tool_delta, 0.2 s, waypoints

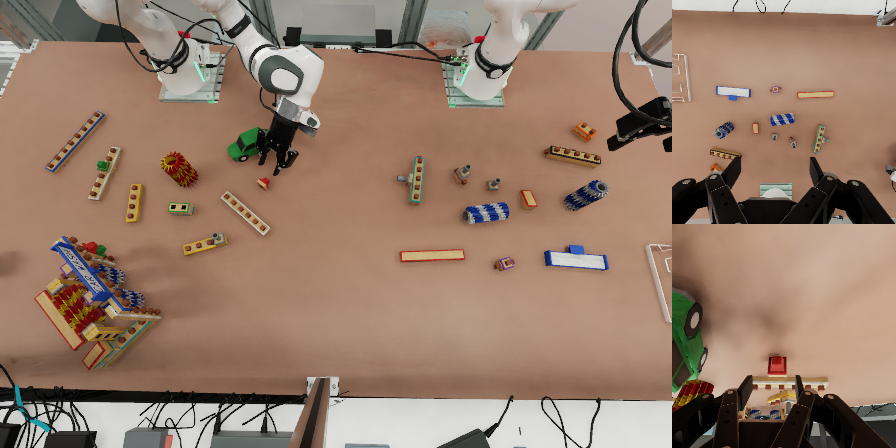R -207 875 481, -42 72 -55, 79 -1 -61, 57. L 477 432 276, -2 100 7, -100 -2 1, 88. Camera 935, 0 95 32, 100 0 0

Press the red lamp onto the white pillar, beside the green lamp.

R500499512501498498501 L500500500500500500499
